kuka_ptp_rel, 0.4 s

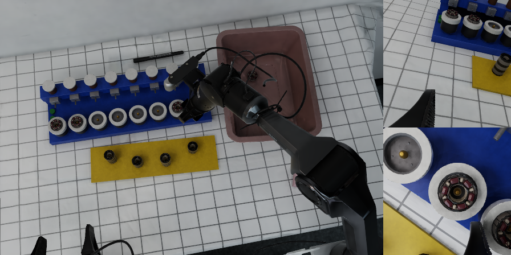R joints 31 125 -103 2 59 -2, 424 -42 78, 20 15 -97, 54 -84 -2, 39. L joints -6 0 -1 3 26 -18, 172 288 144, 93 -8 -37, 0 -98 21, 100. Camera 99 40 953, 29 -6 -95, -21 -98 0

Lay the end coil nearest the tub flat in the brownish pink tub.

R: PTP_REL {A1 -0.04, A2 0.01, A3 -0.02, A4 -0.07, A5 -0.01, A6 0.01}
R: GRIP(40.1)
L: GRIP(99.8)
